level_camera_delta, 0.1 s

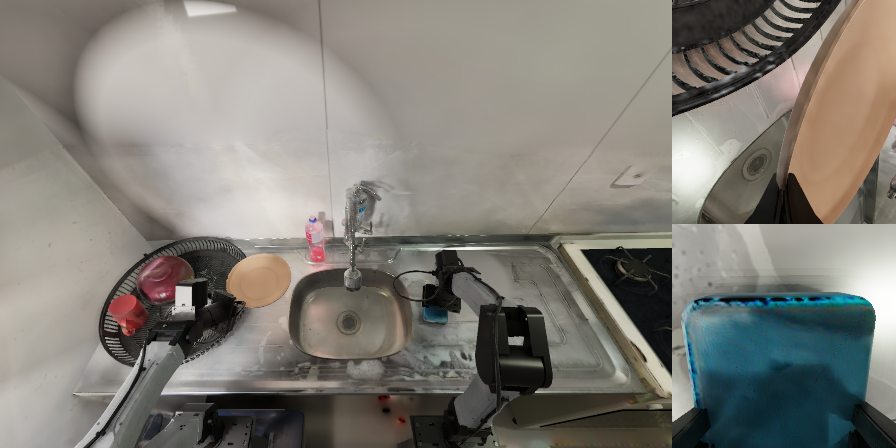R 299 855 394, 5 99 16, 98 -1 -22, 63. L -301 740 349, 28 74 61, 27 -67 69, 3. Camera 1013, -3 75 66, 100 3 0

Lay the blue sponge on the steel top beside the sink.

R500503496499499501497 L478499505495498499497
